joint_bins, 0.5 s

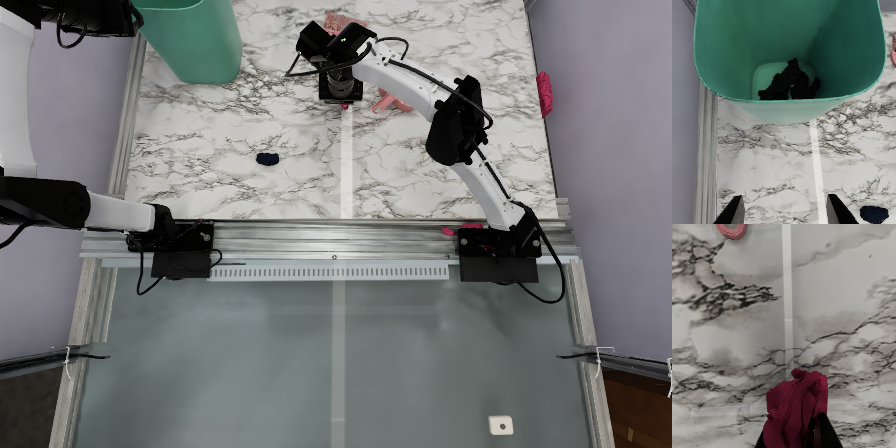R joints 52 147 139 -72 14 51, 366 -10 61, 30 -1 -95, -2 -100 1, 19. L joints -2 81 98 -71 1 0, 339 384 321, 60 -4 -80, -5 -100 1, 47. Camera -150 2 812, 23 0 -97, 1 -100 1

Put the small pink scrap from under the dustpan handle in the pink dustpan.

104 95 78 150 110 59 43 128 128 128 128 128 128 126
